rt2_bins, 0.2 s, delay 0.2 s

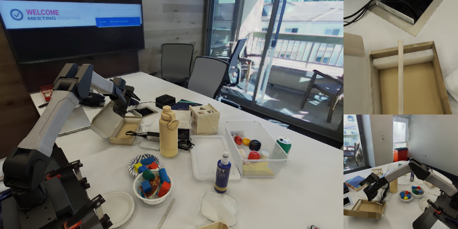R 476 391 122, 48 46 -74, 57 -81 -13, 3. Camera 55 -509 633, 58 67 -46, 75 -66 -1

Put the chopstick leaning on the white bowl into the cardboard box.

0 125 128 105 127 130 125 255
